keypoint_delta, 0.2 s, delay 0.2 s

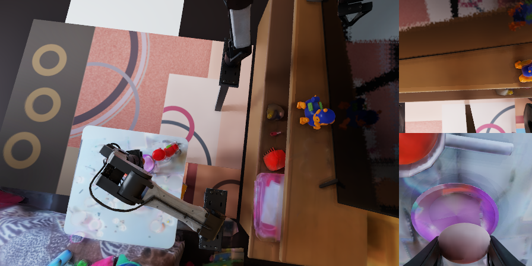R -287 1034 33, 13 99 2, -12 -1 99, 38. L 408 499 433, 45 89 -9, -14 -3 -99, 98. Camera 1091, 0 99 17, 100 0 0

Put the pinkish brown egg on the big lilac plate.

R510520495507497500508499490 L500500500500500500500500500
